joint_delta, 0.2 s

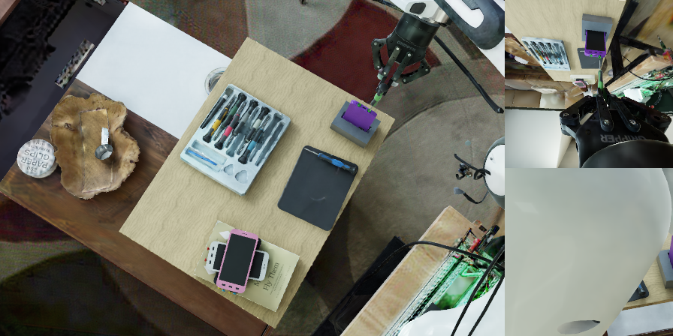R joints -68 41 27 -82 9 82 -148, 434 -325 500, -16 70 -70, -97 -24 -1, 11. Camera 331 192 1643, 16 -17 -97, -74 -68 0

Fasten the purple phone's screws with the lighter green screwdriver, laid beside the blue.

R499507503509496497500490
